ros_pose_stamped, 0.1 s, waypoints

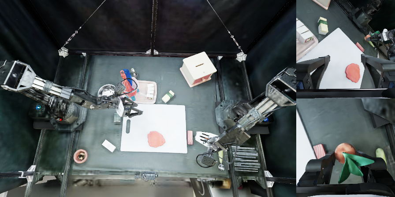R -125 -290 63, 23 -7 -97, -34 -94 -2, 43. L -3 69 153, 7 -89 -45, -70 -37 61, 66. Camera -269 27 967, 37 -1 -93, 2 -100 1
right_pose: {position: {x: -0.1249, y: -0.2898, z: 0.0628}, orientation: {x: 0.977, y: -0.173, z: 0.121, w: 0.013}}
right_gripper: {position: 0.0427}
left_pose: {position: {x: -0.0035, y: 0.0691, z: 0.1529}, orientation: {x: 0.796, y: -0.306, z: 0.226, w: 0.471}}
left_gripper: {position: 0.0665}

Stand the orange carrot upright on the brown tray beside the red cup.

right_pose: {position: {x: -0.0989, y: -0.2539, z: 0.0979}, orientation: {x: 0.920, y: -0.380, z: 0.100, w: 0.003}}
right_gripper: {position: 0.0269}
left_pose: {position: {x: -0.0035, y: 0.0689, z: 0.1533}, orientation: {x: 0.795, y: -0.306, z: 0.226, w: 0.471}}
